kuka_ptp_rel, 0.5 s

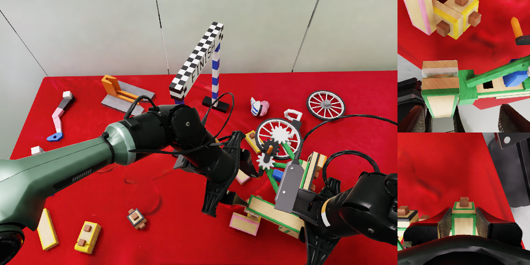R joints 47 66 -33 -5 57 -18, 135 -195 131, 9 3 -100, -90 43 -6, 31. L joints -46 107 -77 -37 51 -91, 205 -78 170, -17 -62 -77, 91 -40 12, 54. Camera 13 -3 693, 52 3 -85, -1 -100 -4

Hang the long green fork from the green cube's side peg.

R: PTP_REL {A1 -0.12, A2 0.03, A3 -0.03, A4 0.01, A5 -0.04, A6 -0.09}
R: GRIP(0.0)
L: PTP_REL {A1 0.10, A2 0.12, A3 -0.17, A4 -0.14, A5 0.43, A6 0.02}
L: GRIP(55.0)
